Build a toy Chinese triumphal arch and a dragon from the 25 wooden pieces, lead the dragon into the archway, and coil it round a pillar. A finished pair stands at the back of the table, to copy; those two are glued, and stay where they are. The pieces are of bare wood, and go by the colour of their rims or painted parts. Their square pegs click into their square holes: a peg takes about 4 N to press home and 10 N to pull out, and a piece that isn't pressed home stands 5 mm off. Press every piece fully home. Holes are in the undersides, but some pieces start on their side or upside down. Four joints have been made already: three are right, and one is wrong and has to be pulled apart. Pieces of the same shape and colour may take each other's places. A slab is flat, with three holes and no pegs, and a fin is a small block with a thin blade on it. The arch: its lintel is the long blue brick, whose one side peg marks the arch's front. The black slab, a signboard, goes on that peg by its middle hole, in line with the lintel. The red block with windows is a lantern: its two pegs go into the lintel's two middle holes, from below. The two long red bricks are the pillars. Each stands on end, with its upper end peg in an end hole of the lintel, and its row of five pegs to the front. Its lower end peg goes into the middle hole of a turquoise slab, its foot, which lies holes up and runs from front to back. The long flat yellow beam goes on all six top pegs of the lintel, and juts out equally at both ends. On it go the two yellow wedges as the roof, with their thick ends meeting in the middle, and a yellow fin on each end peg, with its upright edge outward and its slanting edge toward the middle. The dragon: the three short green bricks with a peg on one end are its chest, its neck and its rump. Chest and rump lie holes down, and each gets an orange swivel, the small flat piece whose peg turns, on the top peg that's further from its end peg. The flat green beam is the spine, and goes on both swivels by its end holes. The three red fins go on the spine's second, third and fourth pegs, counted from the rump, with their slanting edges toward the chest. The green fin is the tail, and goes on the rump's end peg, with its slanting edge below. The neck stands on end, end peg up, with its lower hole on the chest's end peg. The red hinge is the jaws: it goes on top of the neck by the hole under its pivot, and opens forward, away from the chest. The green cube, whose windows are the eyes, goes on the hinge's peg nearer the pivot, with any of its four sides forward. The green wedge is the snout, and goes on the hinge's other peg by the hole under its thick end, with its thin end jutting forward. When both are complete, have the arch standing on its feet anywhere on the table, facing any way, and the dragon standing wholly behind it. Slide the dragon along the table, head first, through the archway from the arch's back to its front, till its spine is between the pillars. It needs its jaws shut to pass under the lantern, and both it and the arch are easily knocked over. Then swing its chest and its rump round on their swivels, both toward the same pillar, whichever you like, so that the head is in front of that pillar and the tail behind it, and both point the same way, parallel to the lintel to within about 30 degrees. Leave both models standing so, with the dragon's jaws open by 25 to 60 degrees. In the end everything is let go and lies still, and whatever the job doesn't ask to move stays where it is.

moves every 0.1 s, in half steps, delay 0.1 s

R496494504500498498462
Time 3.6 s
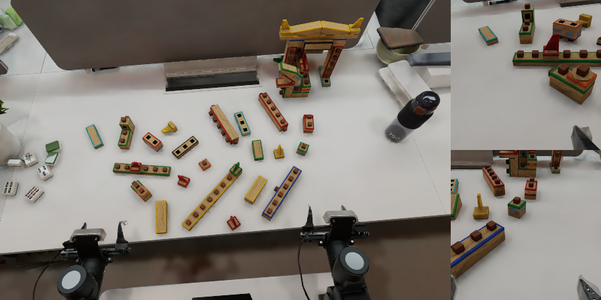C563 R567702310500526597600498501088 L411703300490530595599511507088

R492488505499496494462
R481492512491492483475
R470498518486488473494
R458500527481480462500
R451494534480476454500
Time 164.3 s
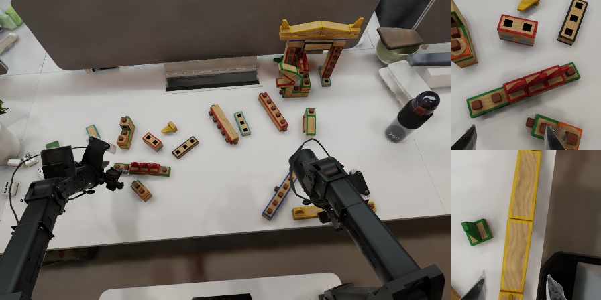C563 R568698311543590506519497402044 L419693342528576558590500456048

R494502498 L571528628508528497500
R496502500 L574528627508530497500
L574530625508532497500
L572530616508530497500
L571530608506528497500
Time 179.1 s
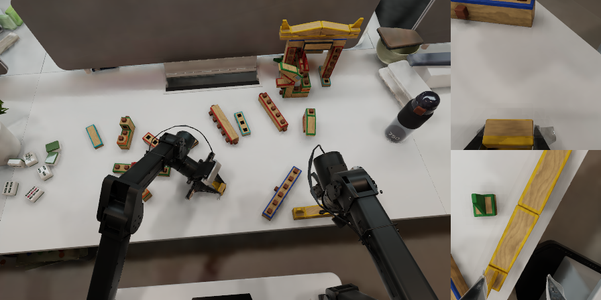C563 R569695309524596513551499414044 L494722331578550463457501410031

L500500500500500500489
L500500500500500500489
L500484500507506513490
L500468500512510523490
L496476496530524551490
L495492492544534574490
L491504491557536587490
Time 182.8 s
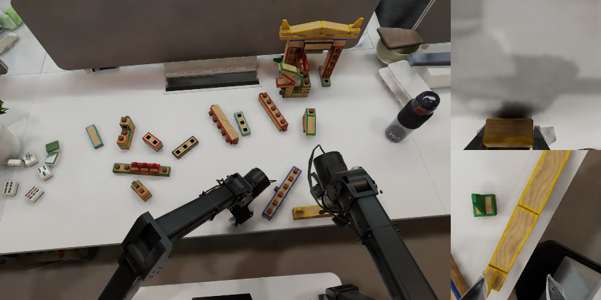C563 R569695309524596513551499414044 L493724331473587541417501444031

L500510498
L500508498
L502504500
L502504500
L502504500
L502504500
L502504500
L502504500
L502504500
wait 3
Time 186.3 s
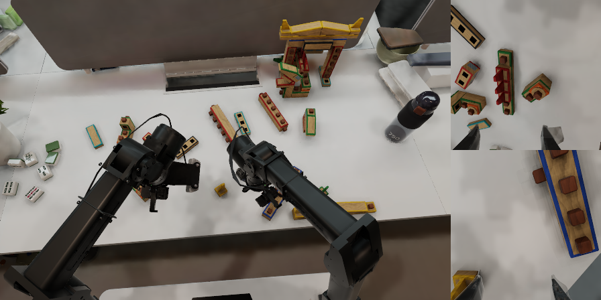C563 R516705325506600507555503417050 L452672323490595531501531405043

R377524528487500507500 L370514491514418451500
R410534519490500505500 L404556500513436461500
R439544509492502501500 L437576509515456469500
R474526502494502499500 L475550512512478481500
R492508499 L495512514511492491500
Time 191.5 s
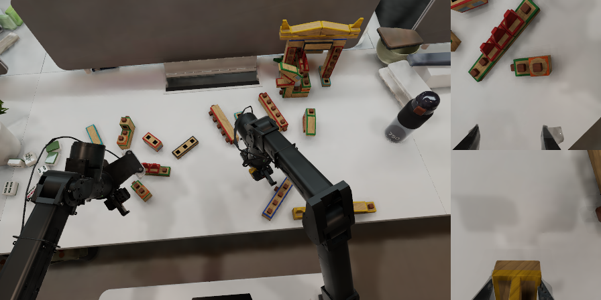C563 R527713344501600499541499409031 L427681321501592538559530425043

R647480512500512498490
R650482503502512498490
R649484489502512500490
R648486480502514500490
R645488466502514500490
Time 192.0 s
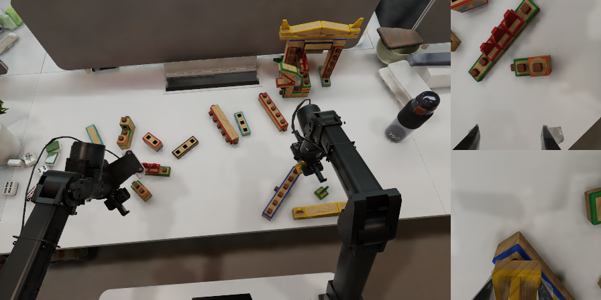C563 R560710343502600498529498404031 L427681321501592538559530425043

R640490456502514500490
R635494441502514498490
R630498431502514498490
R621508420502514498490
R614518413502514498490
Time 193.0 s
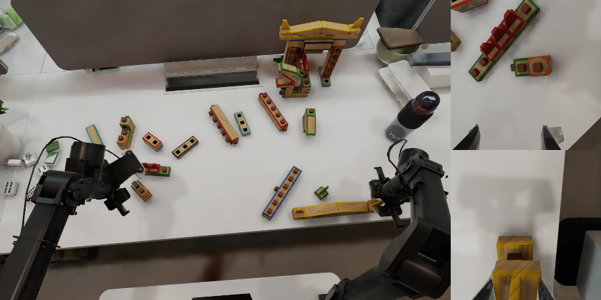C563 R608716316501600499505499400031 L427681321501592538559530425043

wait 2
R500502504
R498506504502498502490
R498508504
R498512502
R500512500
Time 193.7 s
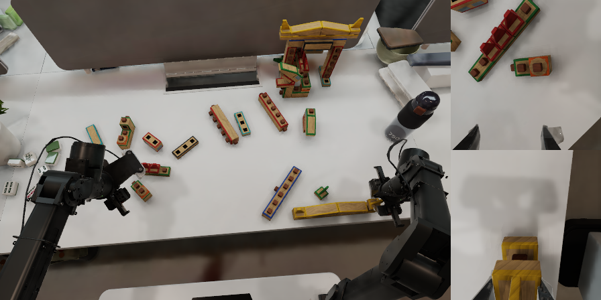C563 R608716316501600500506500400031 L427681321501592538559530425043

R500514500
R500512502
R500514502
R498516498
R498518496498500502490
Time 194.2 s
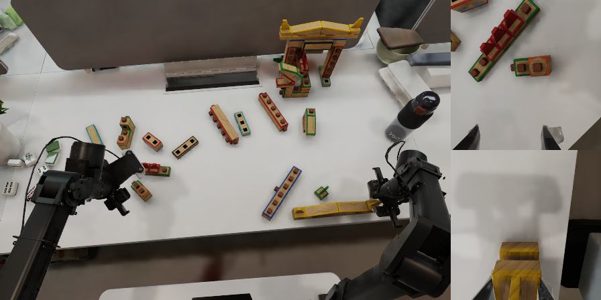C563 R608719316501600500506500400031 L427681321501592538559530425043

R497518494
R495522492494500503490
R497518492494498503490
R497512492
R498506496498500500490
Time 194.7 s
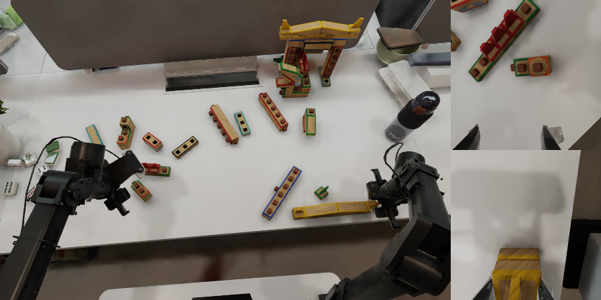C563 R608721316501600500506500400031 L427681321501592538559530425043

R500500500502500500490
hold
hold
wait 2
R498502500500500500515 L500500500500500500506
R498500500500500500515 L498500500500500500506
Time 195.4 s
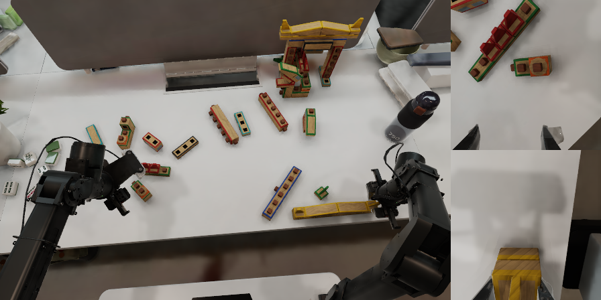C563 R608721316501600500506500400033 L427681321501592538559530425044

R500500500498500500510
hold
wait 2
R502474500 L514510519501500494500
R500450498 L529520539501500490500
R494414498502492498500 L554538573502500482500
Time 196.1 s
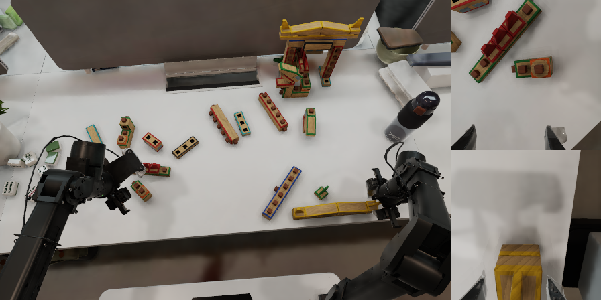C563 R608718316500600500506500400044 L428682323502592538560529425049

R486390495504486498500 L570550594500498476500
R477390492508476497500 L581556607500498472500
R471404490508470499500 L585554610501498470500
R479444492504480500500 L585552612501498470500
R490480495502490500500 L585552612498498472500
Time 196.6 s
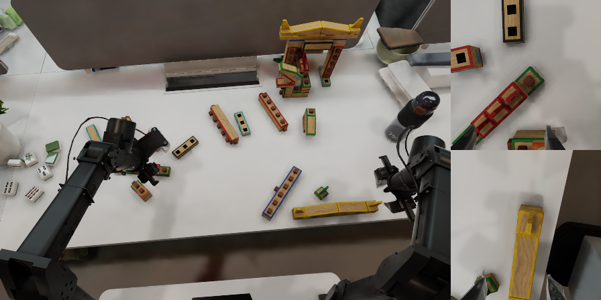C563 R604694316503600507521506402044 L445697349520591537565516426049

R496498498 L585556610496498472500
L585556606496498472500
L572554580496498478500
L555552559497500484500
L532528529499500490500
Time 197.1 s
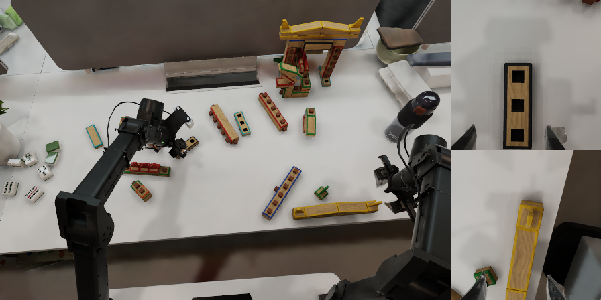C563 R604694316502600506522506403044 L462712371534588535568503427049

L515508509501500494500
L508494503
L508492501
L508494501
L508494499
L508494499
L506496499
L506496499
L508496499
L508496499
L508494499
L506496499
L506496499
L518518505
L527540512
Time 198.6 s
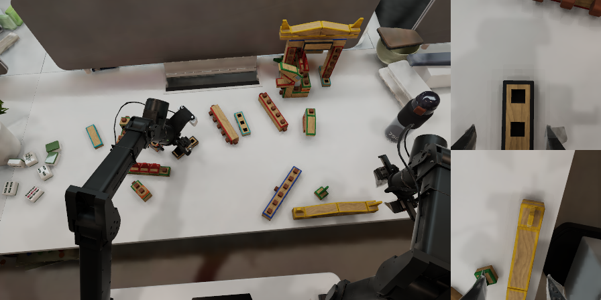C563 R604694316502600507523506403044 L463714373535587535568502427049

L529556516
L529554516
L517528513
L507506509
L504494504
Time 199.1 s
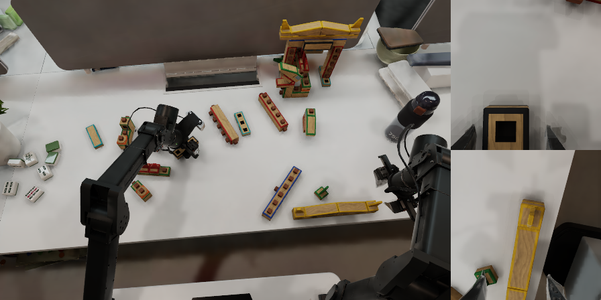C563 R604694316502600507523506403044 L467725375536587534568501426049

L502496502
hold
hold
R500500500500500500505 L502498500500500498471
R500500500500500500505 L502498500500500498471
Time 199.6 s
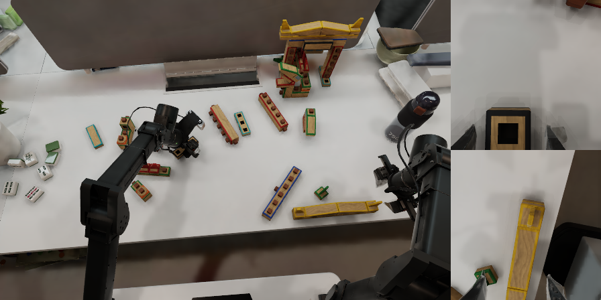C563 R604694316502600507523506403045 L468724376536587534568501426043

L502498500500502498483
L502498500500502500489
L502498500500502500489
L502500498500500498489
R482496498505496490500 L509480489499494490490
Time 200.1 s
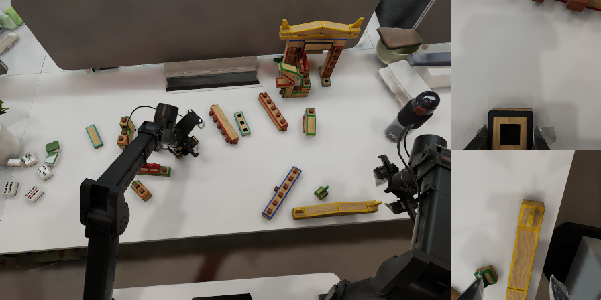C563 R604694316502600507523506403049 L468724376536586535568501427031

R464492499510490481500 L518456481500490482490
R432482498527482466500 L543436463498478458490
R412476499540478455500 L564428453499468438490
R402470502552480456500 L583426441491466419490
R407470506557484463500 L592422435486468408490
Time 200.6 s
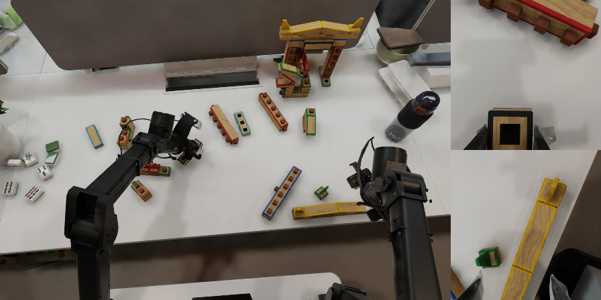C563 R587691314521594527542517411049 L474716367551576540577480439031

R411470507560490473500 L596414430476476404490
R413468507564492481500 L596408428468484403490
R411466507565494493500 L599406420456498404490
R411464507568496504500 L602404414450510407490
R401460506571496516500 L600404410443524417490
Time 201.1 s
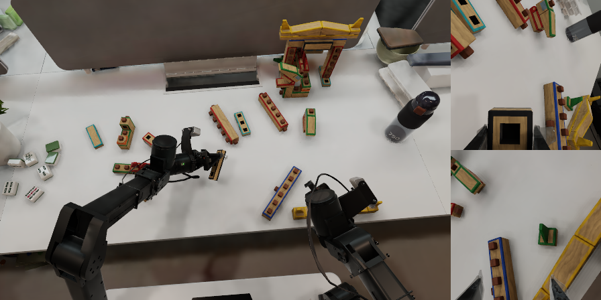C563 R560685313525563574560549437049 L498699348588532534543415470031

R393456503574496528500 L596404408440532425490
R397456503569498538500 L573426424448532445490
R407458502561500543500 L553450440459530464490
R420462501548500546500 L525472470477518482490
R426464500540498546500 L509486489493508491490
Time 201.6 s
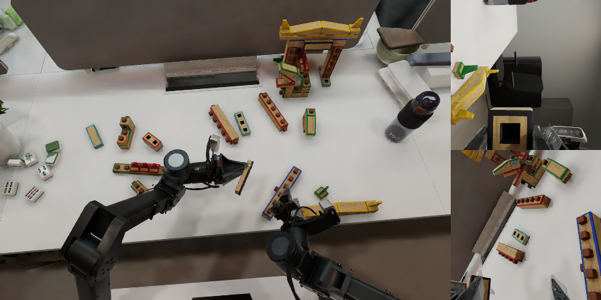C563 R535679313507525596546585474049 L514684332600502509502400500031

R432466500532498547500 L502492498
R434468500528496547500 L502494500
R432470500524494550500 L500496500
R430472500522494552500
R441488511516496546500
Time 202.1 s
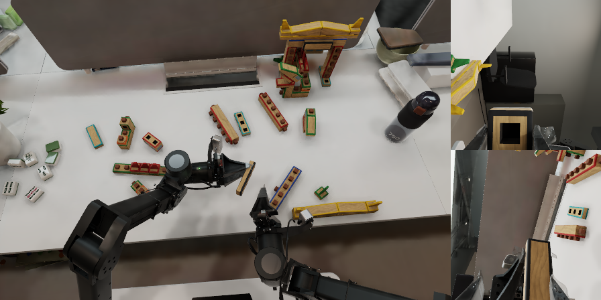C563 R519675313496507600518598494049 L514684332600501508501400500031

R456500522511496537500
R476500518506498523500
R489494507503498512500
R498492502501500506500
R500496502
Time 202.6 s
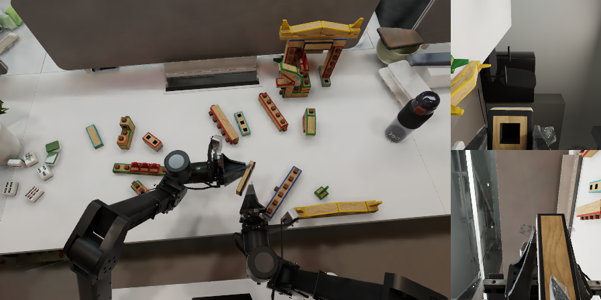C563 R512675315494500600500600500049 L514683332600500508500400500031

R500496502
R500496502
R498496502
hold
hold
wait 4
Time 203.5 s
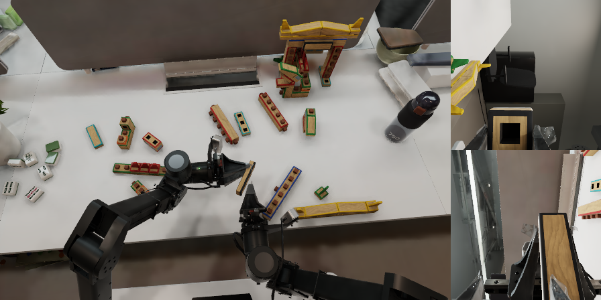C563 R512674315494500600499600500049 L514683332600500508500400500031

hold
R499512514
R498522526
R495530536
R495530538
R495526534502496500500
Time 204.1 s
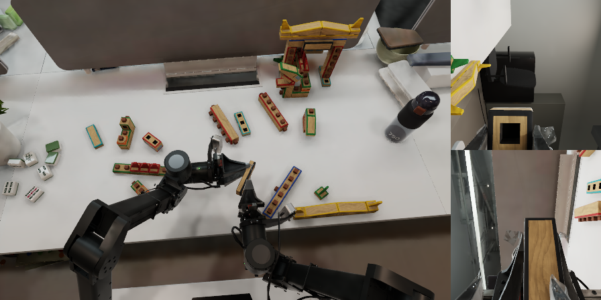C563 R512680322495501600499600499049 L514683333600500508500400500031

R492522529
R493512515 L502498496
R496502506
hold
hold
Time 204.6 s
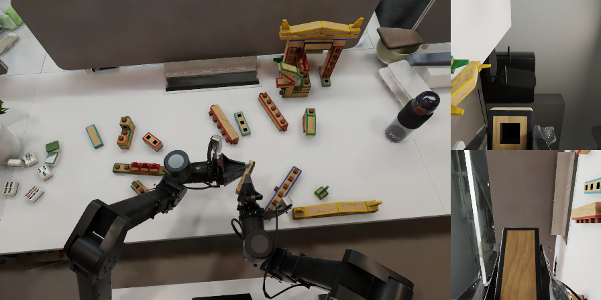C563 R511683325493500600498600500049 L514683333600500508500400500031

hold
hold
R500500498500500498471
R500500498500500500471
R502500500500500500483
R502500500500500500489
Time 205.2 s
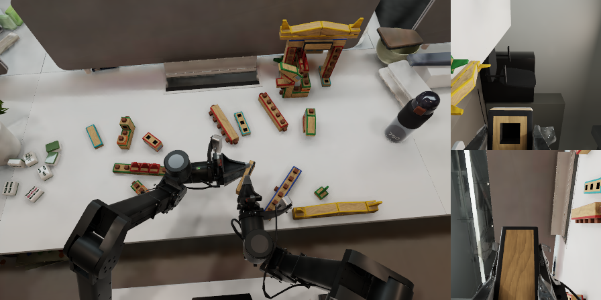C563 R511683325493500600499600500031 L514683333600500508500400499031

R502500500500500500489
R500498498500500500489
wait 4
L500502500500500500519
L500502500500500500519
L500502500500500500513
hold
